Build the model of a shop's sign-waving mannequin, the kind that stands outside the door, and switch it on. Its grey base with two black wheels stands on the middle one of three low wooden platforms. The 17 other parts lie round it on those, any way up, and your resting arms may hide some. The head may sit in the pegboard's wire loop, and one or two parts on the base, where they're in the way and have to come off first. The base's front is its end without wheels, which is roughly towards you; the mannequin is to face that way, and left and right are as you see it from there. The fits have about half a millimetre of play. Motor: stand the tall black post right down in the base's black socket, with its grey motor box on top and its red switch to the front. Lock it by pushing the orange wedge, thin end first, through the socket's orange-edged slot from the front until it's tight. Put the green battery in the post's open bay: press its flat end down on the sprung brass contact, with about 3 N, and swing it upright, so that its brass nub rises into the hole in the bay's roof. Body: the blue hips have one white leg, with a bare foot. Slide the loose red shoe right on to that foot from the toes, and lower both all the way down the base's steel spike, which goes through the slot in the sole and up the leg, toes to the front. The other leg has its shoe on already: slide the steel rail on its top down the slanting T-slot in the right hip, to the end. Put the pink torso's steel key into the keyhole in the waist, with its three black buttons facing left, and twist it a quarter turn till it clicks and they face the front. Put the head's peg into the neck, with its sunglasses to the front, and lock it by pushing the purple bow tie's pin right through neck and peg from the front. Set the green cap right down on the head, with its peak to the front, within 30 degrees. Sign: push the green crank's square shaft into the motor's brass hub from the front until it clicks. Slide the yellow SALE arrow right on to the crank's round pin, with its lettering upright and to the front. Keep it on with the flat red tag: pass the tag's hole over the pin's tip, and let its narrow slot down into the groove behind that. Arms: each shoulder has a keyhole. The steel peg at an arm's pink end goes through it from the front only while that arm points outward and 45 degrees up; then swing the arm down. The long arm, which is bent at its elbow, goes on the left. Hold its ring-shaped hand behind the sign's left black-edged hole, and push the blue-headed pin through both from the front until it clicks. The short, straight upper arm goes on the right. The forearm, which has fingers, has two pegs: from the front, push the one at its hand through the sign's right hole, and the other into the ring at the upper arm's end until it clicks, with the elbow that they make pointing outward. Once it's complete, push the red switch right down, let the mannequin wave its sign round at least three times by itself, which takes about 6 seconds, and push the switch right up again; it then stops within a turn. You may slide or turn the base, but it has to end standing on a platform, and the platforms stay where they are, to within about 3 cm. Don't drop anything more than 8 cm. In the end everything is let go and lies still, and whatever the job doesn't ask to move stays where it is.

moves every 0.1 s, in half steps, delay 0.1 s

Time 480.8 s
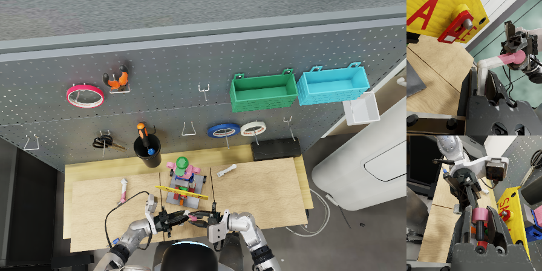C569 R487758278404527511498455589029e550748232 L489769283596498529521437425013e428745235

hold
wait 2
R513496500
R524494499
R521492498
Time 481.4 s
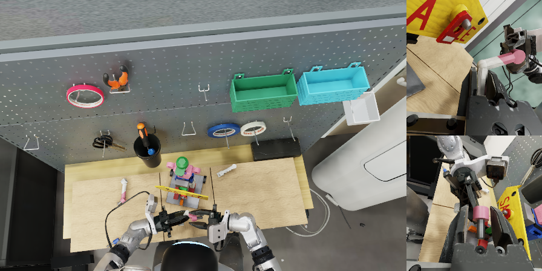C569 R489759278405528512498455589029e550747231 L489769283596498529521437425013e428745235

R519488497
R519488497
R521490498
R518488500
